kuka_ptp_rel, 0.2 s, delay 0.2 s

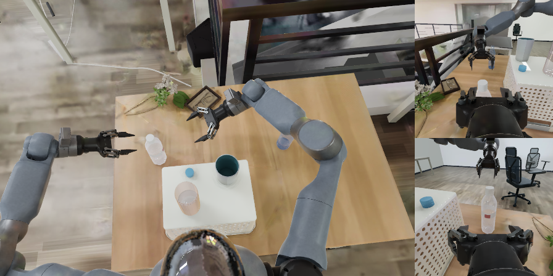R joints -146 -65 83 55 84 20 -68, 556 13 187, -20 85 -50, 97 23 1, 98. L joints -6 -22 41 -76 -60 -1 74, 504 224 248, 12 -91 -39, -99 -13 0, 59. Camera 37 -15 1250, 41 -3 -91, -11 -99 -2

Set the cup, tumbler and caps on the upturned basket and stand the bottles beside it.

R: PTP_REL {A1 -0.97, A2 -2.04, A3 0.94, A4 -1.42, A5 -0.62, A6 -0.31, A7 0.11}
R: GRIP(98.7)
L: PTP_REL {A1 -0.04, A2 -0.69, A3 0.02, A4 1.13, A5 0.14, A6 -0.30, A7 0.40}
L: GRIP(59.8)
